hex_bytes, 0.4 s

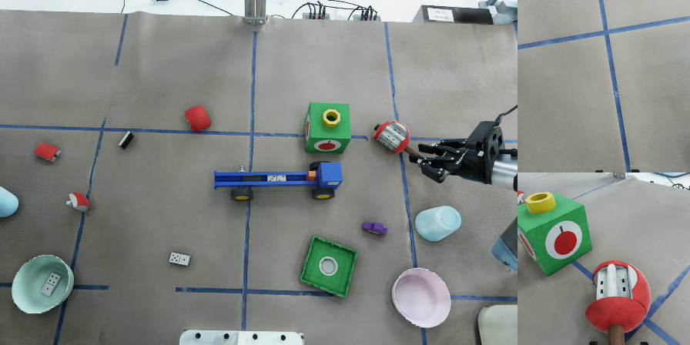R 406 762 333, -58 66 49, 70 9 71, 40. L -839 582 242, -3 100 -4, 99 2 -17, 26. Camera 807, 1 94 35, 100 -1 0

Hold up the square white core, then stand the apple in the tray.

8048048368008008008DF800800800800800800B2A
